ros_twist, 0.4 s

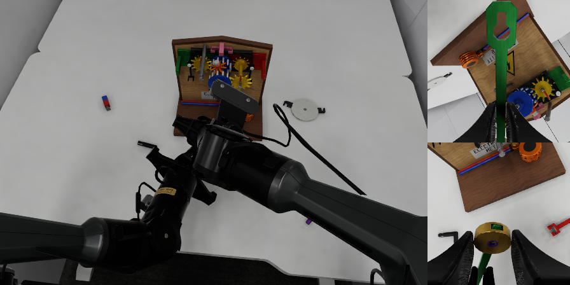R 319 -8 206, 61 13 -79, -24 -91 -33, 30. L 292 28 168, 89 -12 -43, 35 79 51, 7. Camera 16 -43 702, 50 5 -87, 10 -99 0

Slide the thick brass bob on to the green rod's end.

right_twist: {linear: {x: 0.001, y: 0.001, z: 0.001}, angular: {x: 0.00, y: -0.01, z: 0.01}}
right_gripper: {position: 0.045}
left_twist: {linear: {x: 0.000, y: 0.000, z: 0.000}, angular: {x: 0.00, y: 0.00, z: 0.00}}
left_gripper: {position: 0.000}
